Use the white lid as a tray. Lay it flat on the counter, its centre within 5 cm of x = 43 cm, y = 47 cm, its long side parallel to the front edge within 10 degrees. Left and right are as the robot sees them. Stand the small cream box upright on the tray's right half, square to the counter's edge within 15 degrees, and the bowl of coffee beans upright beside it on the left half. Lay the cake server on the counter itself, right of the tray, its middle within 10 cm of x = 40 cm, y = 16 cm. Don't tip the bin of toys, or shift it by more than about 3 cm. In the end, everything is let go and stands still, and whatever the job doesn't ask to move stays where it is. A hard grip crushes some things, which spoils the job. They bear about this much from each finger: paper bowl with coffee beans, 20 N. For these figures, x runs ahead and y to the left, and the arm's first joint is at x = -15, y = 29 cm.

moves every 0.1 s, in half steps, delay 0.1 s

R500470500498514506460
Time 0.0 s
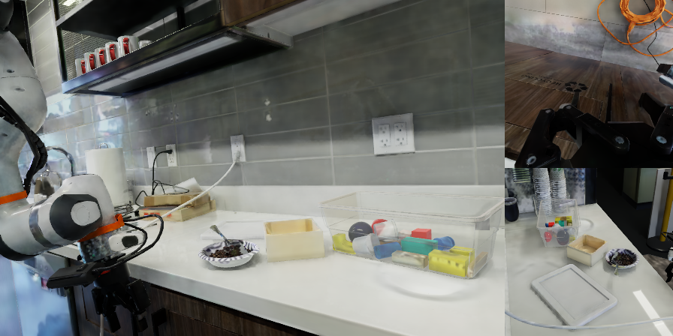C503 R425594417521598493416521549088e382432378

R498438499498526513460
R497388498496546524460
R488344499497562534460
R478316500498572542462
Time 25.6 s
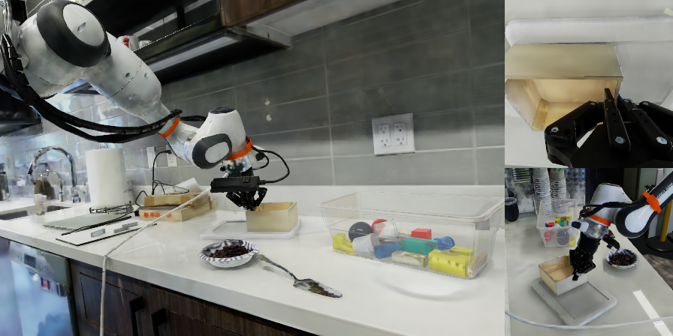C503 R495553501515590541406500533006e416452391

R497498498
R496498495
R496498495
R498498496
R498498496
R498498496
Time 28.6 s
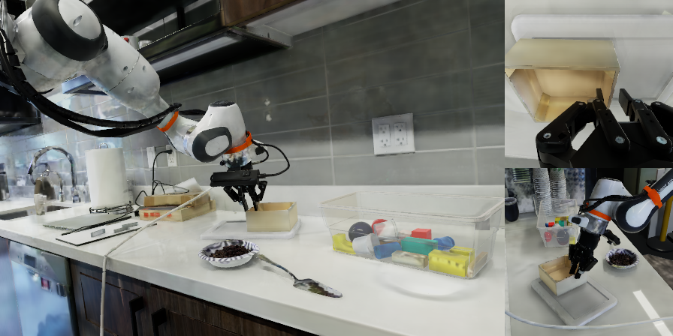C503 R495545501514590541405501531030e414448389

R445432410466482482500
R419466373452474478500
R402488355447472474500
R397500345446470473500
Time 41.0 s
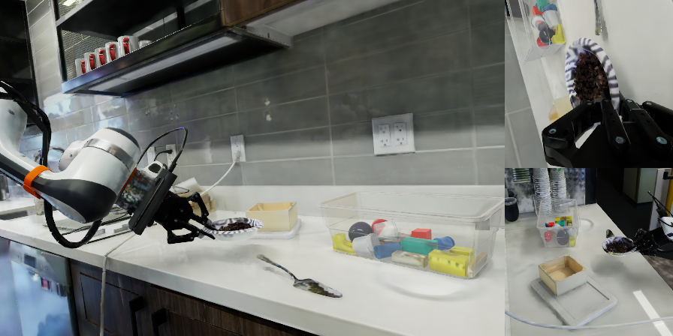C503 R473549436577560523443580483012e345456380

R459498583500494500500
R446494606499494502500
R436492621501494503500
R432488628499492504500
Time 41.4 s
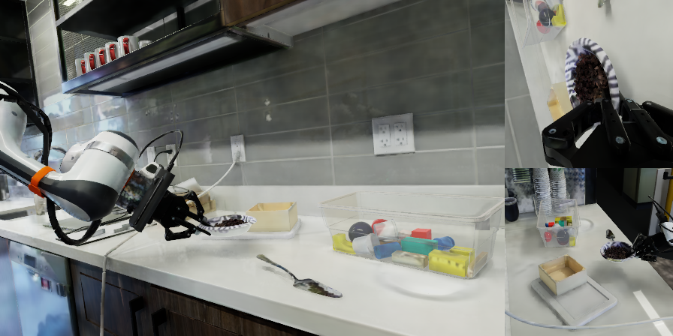C503 R468549448577558526445581480012e346455380

R433488629499492504500
R437488626497492505500
R452490629497492505500
R466492631497490505500
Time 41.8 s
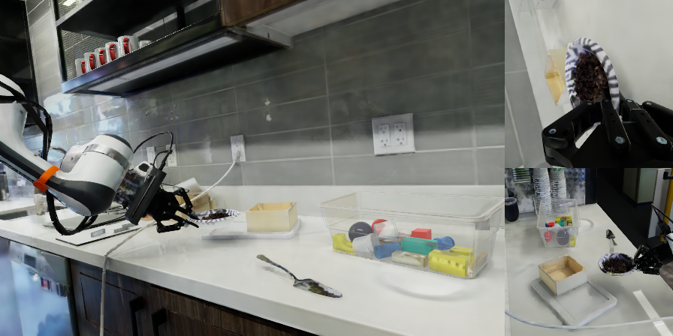C503 R457548470575558532446581478012e352450381

R489494632495488504500
R507498630495486504500
R524502626494486501500
R535506624496486499500
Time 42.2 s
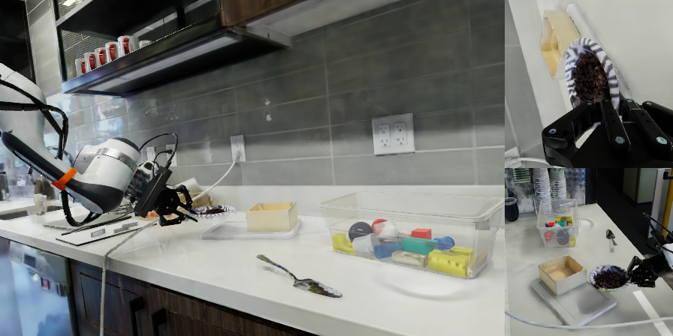C503 R456549488572560536446580475012e360450386

R540516616496486499500
R542530610495486497500
R534550578495490497500
R526564551496494495500
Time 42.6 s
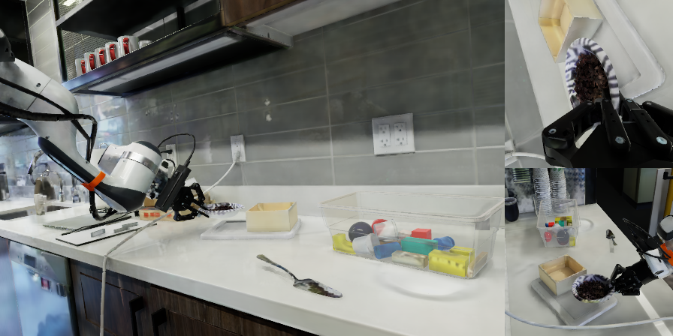C503 R463550504568561541446579472012e372455394

R510560528496496495500
R496552517495496497500
R489532512
R489516509
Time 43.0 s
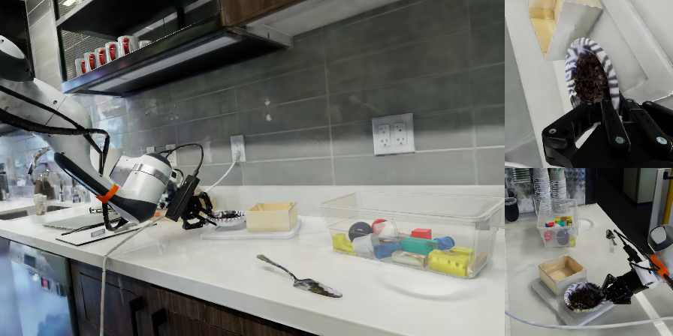C503 R466559508569560541448580469012e376462398

R491504506
R492502504
R494504501
R494504498
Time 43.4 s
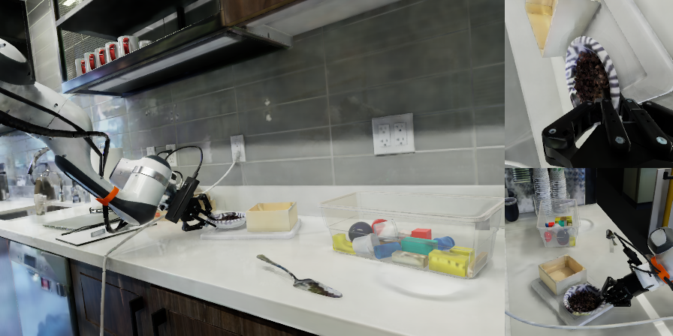C503 R465559509568560542449580469012e376463399

R497504498
hold
hold
hold
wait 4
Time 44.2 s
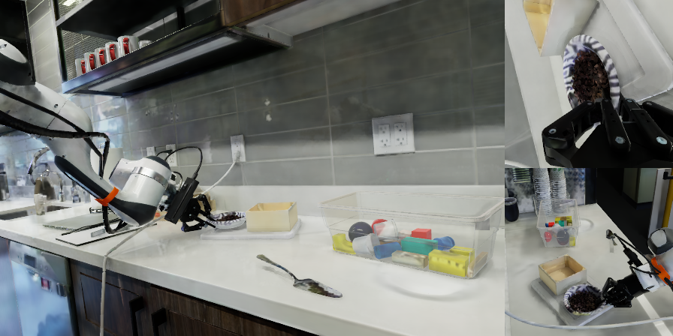C503 R465560509568560541449580469013e376463399

hold
hold
hold
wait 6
R494494494500500500517
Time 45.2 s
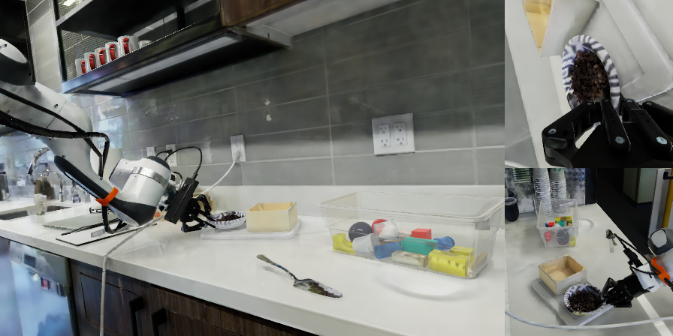C503 R465560509568560541449580468013e376463399

R488490489500500500517
R475480483500500500514
R465476474500500500505
R452466463
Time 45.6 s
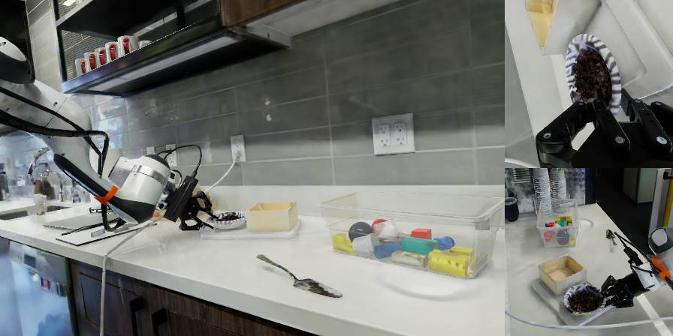C503 R463558509568561542448580469030e375461398

R448450458
R461440447497494501500
R475436437495488504500
R516450426486468510500
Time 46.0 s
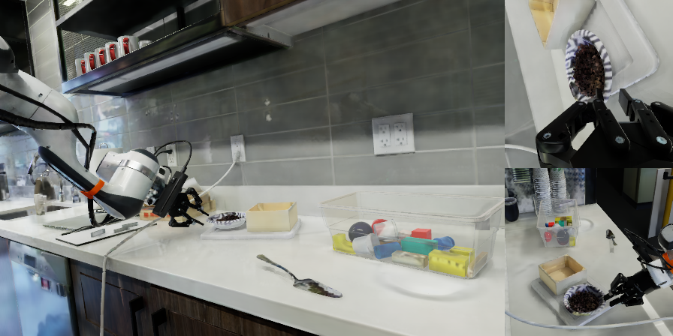C503 R456553505567561542449579467030e374455394

R549464422481452518500
R583484423479446524500
R570488441486458522500
R560494453491462521500
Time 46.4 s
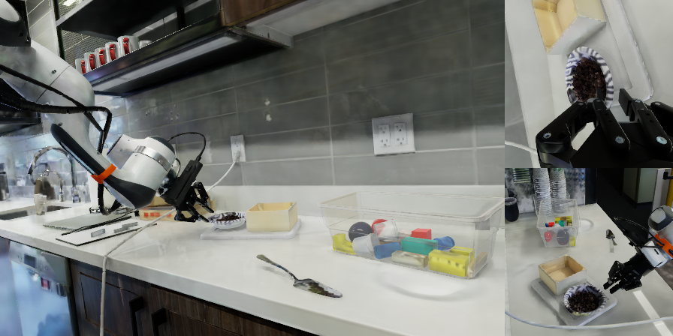C503 R467551496552571547452570448030e387445389

R538490468493466514500
R532510473491468513500
R532510481493474510500
R550520478492478509500
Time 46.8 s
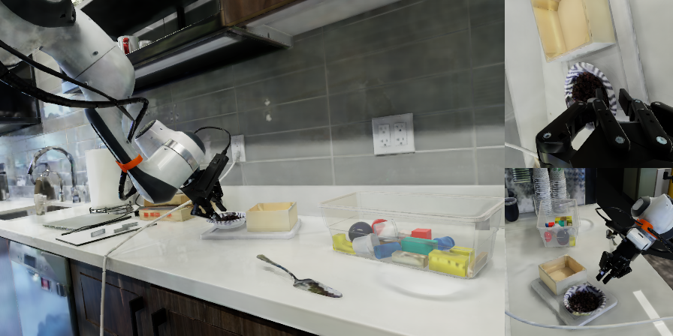C503 R473549493540576552456566439030e408439383

R551522481493484507500
R549530480493486507500
R548534482493488507500
R533538483494492508500
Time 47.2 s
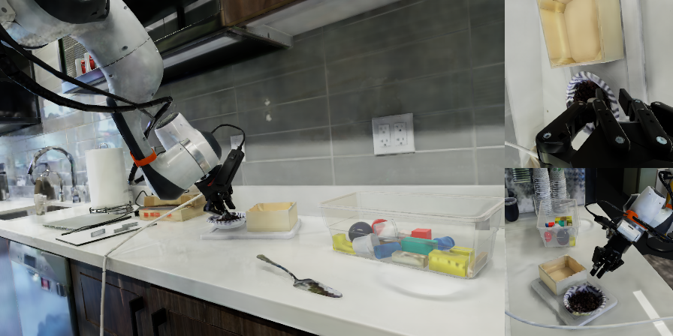C503 R480548491533578553462563432030e424438375

R518542491496498507500
R507546493497502508500
R502548497498504506500
R502548497498504506500
